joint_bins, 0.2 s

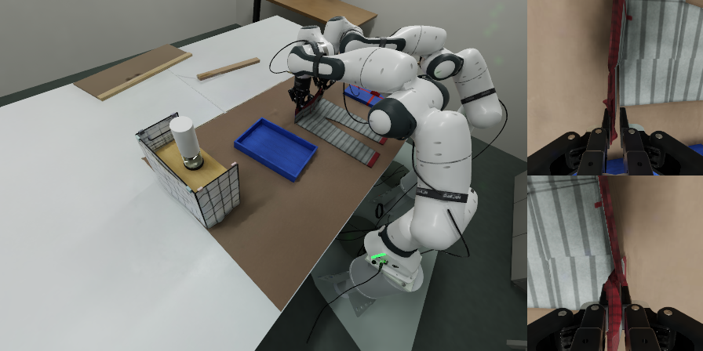R joints 15 54 12 -48 -6 93 -68, 682 -90 65, -14 -1 -99, 99 3 -14, 12. L joints -11 41 -15 -68 6 101 64, 670 150 81, -14 -3 -99, -99 -6 14, 12. Camera 264 981 717, 32 -49 -81, -74 -66 11

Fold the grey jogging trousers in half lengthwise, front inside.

128 129 128 129 128 127 128 10 128 128 128 128 128 127 128 10
